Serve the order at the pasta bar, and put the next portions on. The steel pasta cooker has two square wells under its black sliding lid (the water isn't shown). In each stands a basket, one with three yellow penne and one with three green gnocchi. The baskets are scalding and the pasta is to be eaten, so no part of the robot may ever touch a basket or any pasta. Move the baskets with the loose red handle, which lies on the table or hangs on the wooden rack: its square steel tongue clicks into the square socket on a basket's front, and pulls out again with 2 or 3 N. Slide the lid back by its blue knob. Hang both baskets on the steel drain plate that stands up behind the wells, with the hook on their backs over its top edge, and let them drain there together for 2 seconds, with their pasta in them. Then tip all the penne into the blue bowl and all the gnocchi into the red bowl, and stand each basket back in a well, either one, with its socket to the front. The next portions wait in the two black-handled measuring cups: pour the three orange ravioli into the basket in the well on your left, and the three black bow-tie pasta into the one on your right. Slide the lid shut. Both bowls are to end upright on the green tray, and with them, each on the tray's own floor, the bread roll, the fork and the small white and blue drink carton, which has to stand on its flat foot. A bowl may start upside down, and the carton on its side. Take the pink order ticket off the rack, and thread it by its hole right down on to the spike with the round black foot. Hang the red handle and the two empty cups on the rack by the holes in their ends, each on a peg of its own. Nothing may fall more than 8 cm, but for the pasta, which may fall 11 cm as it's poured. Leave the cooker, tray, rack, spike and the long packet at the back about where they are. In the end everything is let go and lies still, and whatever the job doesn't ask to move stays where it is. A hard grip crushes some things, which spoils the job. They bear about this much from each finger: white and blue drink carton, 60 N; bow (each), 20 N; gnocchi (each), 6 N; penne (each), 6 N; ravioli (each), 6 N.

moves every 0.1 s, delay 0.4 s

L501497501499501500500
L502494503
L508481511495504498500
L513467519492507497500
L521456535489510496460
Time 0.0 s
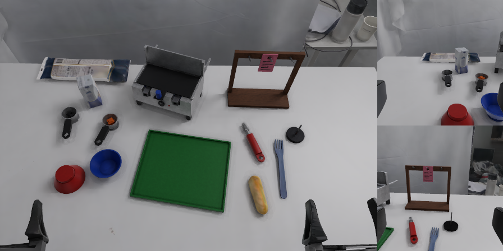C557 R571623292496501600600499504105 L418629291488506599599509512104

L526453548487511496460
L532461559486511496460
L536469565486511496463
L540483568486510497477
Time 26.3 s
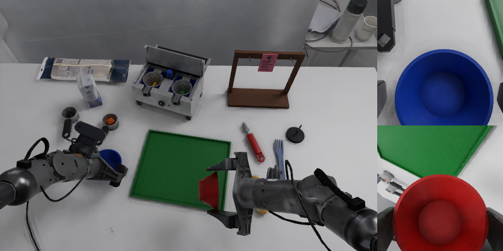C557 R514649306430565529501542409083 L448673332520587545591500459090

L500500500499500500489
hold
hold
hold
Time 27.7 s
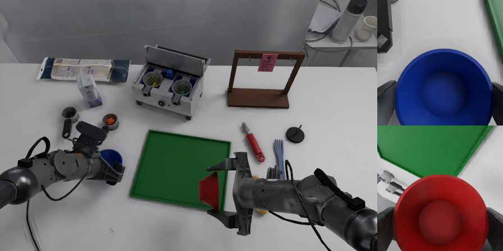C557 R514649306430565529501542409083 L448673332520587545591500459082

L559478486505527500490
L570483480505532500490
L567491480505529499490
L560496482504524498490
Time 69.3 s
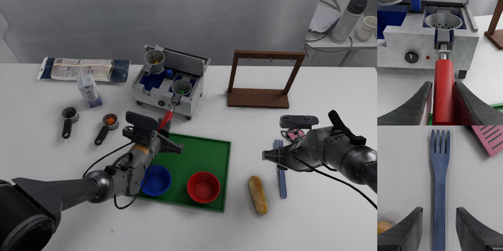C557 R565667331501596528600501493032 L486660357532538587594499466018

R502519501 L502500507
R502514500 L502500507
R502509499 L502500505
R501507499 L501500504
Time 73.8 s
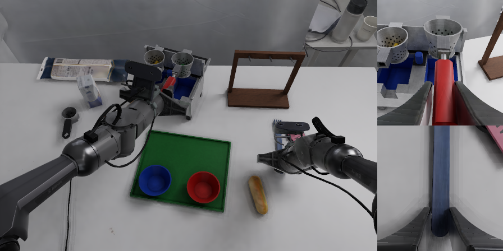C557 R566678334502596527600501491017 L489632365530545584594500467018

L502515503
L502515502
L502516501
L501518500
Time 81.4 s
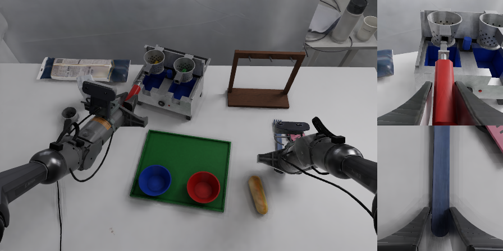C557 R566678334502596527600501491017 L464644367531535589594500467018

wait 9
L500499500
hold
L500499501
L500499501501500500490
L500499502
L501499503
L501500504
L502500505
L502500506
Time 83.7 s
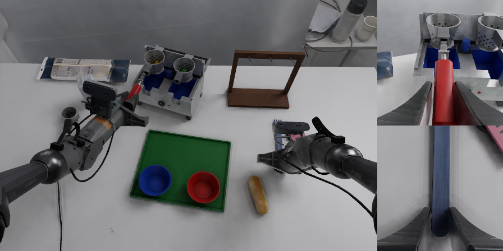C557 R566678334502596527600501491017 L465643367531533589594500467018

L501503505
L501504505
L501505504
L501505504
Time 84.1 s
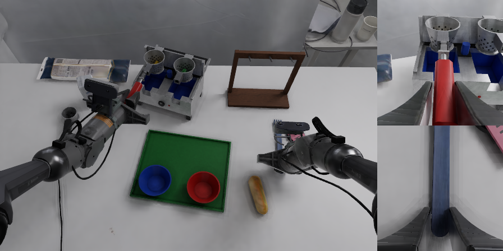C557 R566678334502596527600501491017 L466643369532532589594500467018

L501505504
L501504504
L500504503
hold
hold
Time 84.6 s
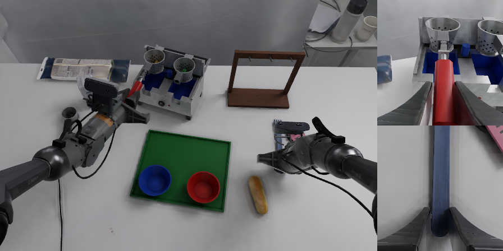C557 R566678334502596527600501491017 L466643369532532589594500467018

hold
hold
hold
hold
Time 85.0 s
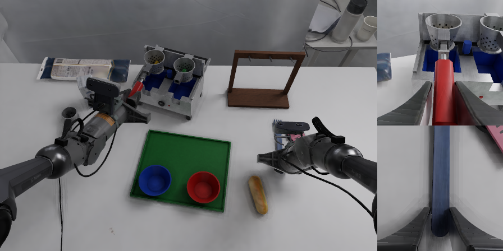C557 R566678334502596527600501491017 L466644370531534589594500467018

hold
R500501498
L500499500
L500499501
L501499503
L502499504
L502499506
L503500507
L503500508
L504500508
L503500507
L503501506
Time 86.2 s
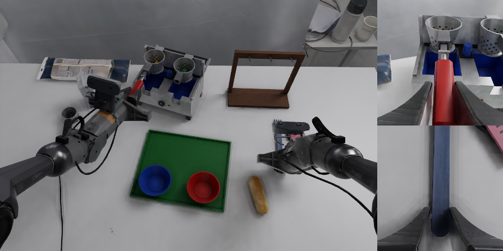C557 R566678334502596527600501491017 L466644372531534589594500467018

L503501504
R500501498 L503501504
L503501503
L503501503
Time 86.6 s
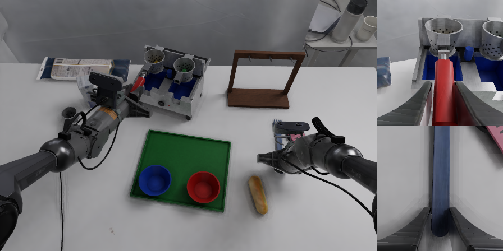C557 R566678334502596527600501491017 L467643374531534589594500467018

L503501503
L503500503
L502498502
L502496502501501500490
L501491501
L501487501502500499490
L500484501
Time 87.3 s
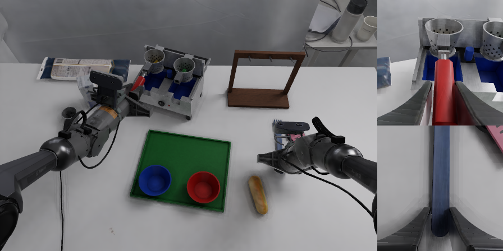C557 R566678334502596527600501491017 L467643374531534589594500467018

L499480501
L499480501503500498490
L500482500503500498490
L500486500
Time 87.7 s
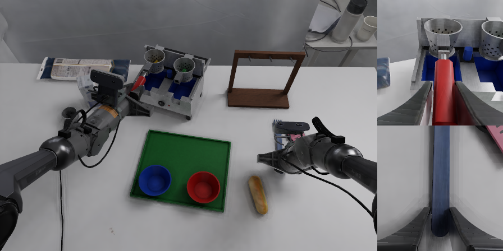C557 R566678334502596527600501491017 L467643374531535588594501466018

L499488500
L500489500
L500489501
L500491501
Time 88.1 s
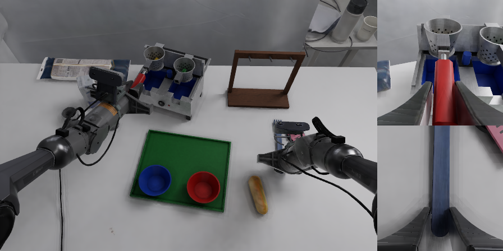C557 R566678334502596527600501491017 L468641374531535588594501466018

L500494501
L499496501
L499498500
hold
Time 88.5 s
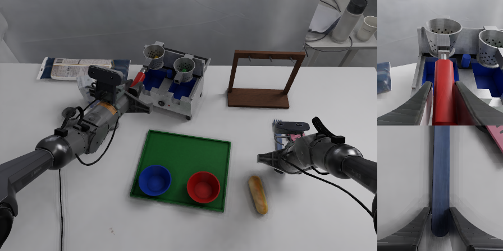C557 R566678334502596527600501491017 L468639374532534589594500466018

hold
hold
R500501498
hold
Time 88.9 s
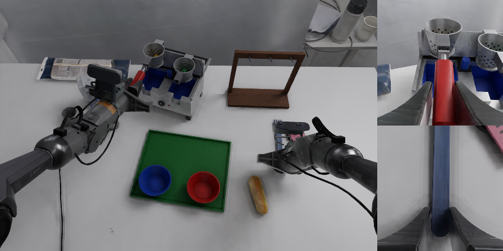C557 R566678334502596527600501491017 L468638374532533589594500467018

hold
R500501498
hold
R500501498
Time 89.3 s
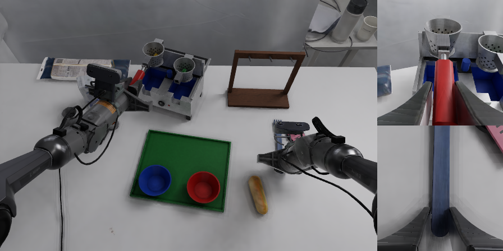C557 R566678334502596527600501491017 L467638374532532589594500467018

L500501500
L500503500
L500505500
L500508500499500501490
L500511500
L500515500
L500517500497500501490
R500501498 L500519499497500502490
L499519499497500502490
L499518499497500502490
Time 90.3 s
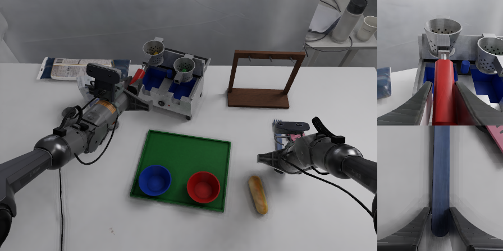C557 R566678334502596527600501491017 L468637375532531589594500466018

L499517499497500501490
L499515499
L499513499
L500511499
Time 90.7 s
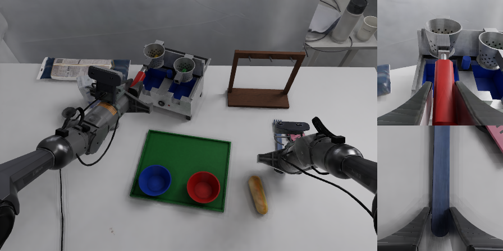C557 R566678334502596527600501491017 L468640374532532589594500466018

L500511500
L500511501
L500510502
R500501498 L501510502
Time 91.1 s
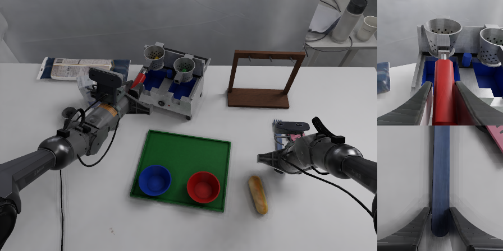C557 R566678334502596527600501491017 L468641374532533589594500466018

L501509502
L500509502
L501510502
L501509502
L501508502
L500504501
L500494500501500500490
L500488499
L500484498502500499490
R500501498 L500481498
L500478498
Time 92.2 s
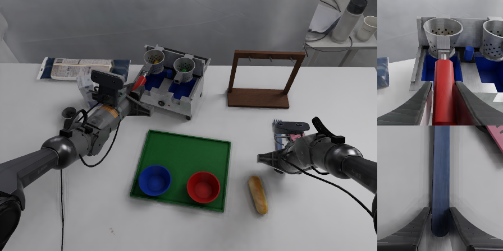C557 R566678334502596527600501491017 L467644375532535588594500466018

L500479498
L500479498
L500480498503500499490
R500501498 L499481498504500499490
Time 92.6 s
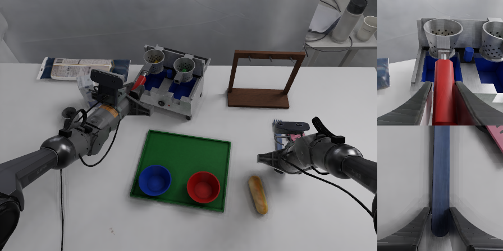C557 R566678334502596527600501491017 L467643375532535588594500466018

L500481498504500499490
L500481498504500499490
L500481498504500499490
L500483498503500499490
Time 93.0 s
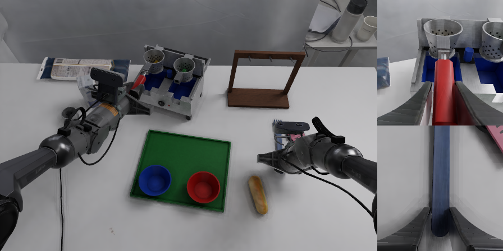C557 R566678334502596527600501491017 L467643375531536588594500466018

L500489499
L500496500
hold
hold
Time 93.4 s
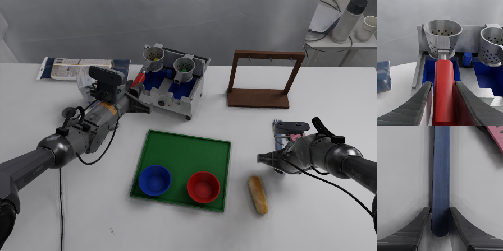C557 R566678334502596527600501491017 L467639374532533589594501466018

R500501498
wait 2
R500501498 L499501498
L499500497
L496499490
R500501498 L494499483
L487500471499499500490
L481499463500497500490
L476496452500495501490
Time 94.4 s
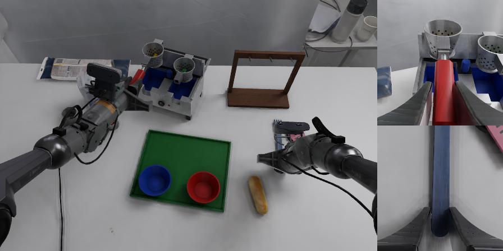C557 R566678334502596527600501491017 L467637374532532589594501466018

L473493446500493502490
R501500497499499500490 L477492437499494505490
R501498495498499500490 L483493430498496508490
R498492495497495499490 L489503424495503513490
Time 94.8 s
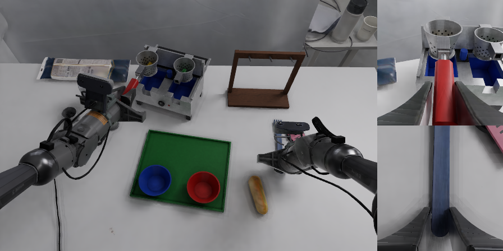C557 R566678334502596527600501491017 L462636362529534589595501469018

R496485496496492499490 L492513422492509517490
R483479506496482498490 L496526430488517519490
R469474517498474499490 L500534437484522520490
R449475529499463500490 L500535455482521516490
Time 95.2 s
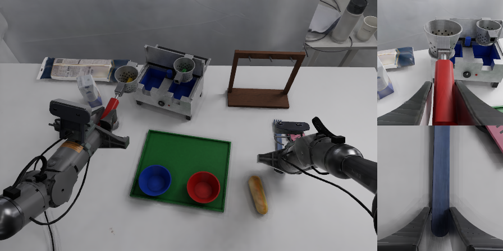C557 R566678334502596526600500492017 L455631340522535591596507474018

R458481523501472501490 L502526472487519510490
R450484524501467501490 L505522478487523507490
R438485524500461501490 L505507486492526501490
R425484527501452502490 L506494491495528497490
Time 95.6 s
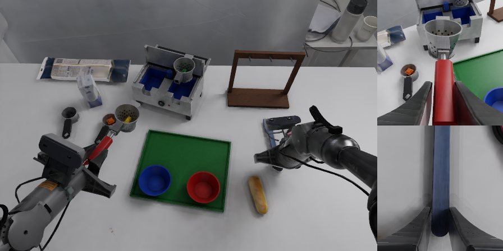C557 R559674337499598520599498517017 L454637319531552580586519454018

R415484520502448503490 L501488489500526501490
R414485513502448504490 L494489484504523506490
R416485507504451505490 L493497476503519511490
R409484507508451508490 L495502471502516515490
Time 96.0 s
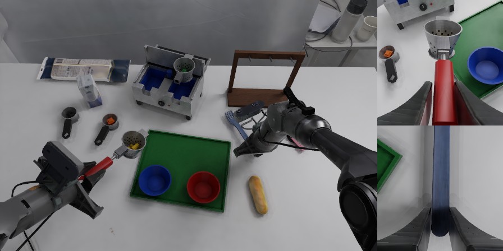C557 R541673346491598515583499556017 L453640314545561565572518433018

R404486500509454510490 L500504474499512512490
R411487496509463511490 L501505481498508508490
R439491496507477510490 L502505489497504502490
R471498498504488506490 L504503493497503500490
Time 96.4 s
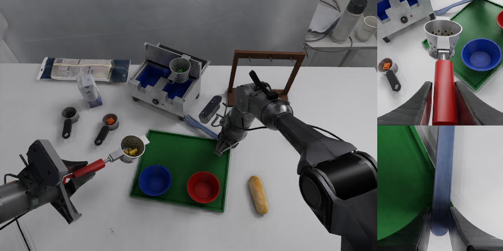C557 R523675349486599504548503588017 L449637310550563560555530422018

R491499504503495504490 L504503495496502499490
R494498507504498503490 L504503495496502498490
R494498507504499503490 L505503495496502498490
R494498506504500503490 L505503495497502498490
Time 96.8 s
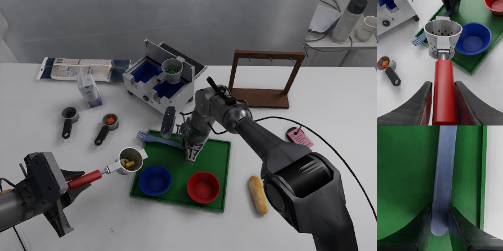C557 R501677346477597501516503599017 L448637306548566558548535420018

R494498506503500503490 L503502497497501498490
R495498505503499503490 L502502498
R495498504502499503515 L501502499
R495498504502499503515
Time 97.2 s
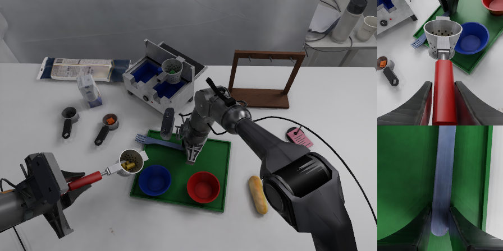C557 R500677346476597502515502599017 L449637305549567556547534419018

R496497502502500502510
R499498501
R500498500
R501498499
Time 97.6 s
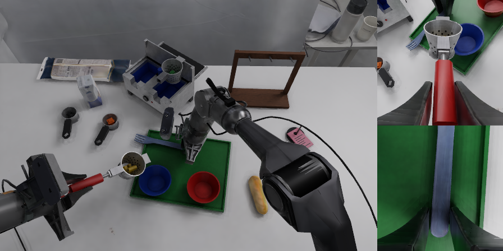C557 R499677347474596503514501599029 L449637305550567555547532418018

R501498499
R500498499
R500498499
R501498499
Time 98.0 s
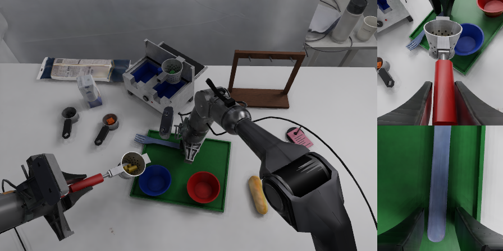C557 R499677348473596504515500599030 L449637305550567555547532418018

R501499499
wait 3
R501497499 L497502501501501504490
R501496498 L495505502501501507490
R503488499 L495508504501505514490
R505481500 L496510506502508520490
R506474502 L500504510505512527490
R506470504 L504499513507515530490
R504474504 L509491516511517531490
R502479505 L512485518514518530490
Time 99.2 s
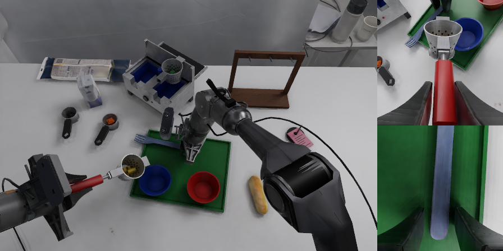C557 R500676346474596503515501599030 L449639305546572552539537415018

R501485505 L515483516516518528490
R501489505 L517483514517517525490
R500490505 L518484510517516522490
R500490505 L517485508517515520490
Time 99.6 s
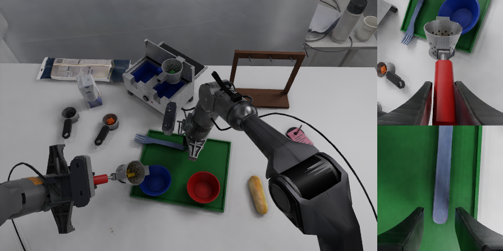C557 R501671346473596502514502599030 L452639308530582549506549413018

R500491504 L516486506517514518490
R500494503 L514488504516513517490
R500498502 L513490502516512516490
L513492500516512516490
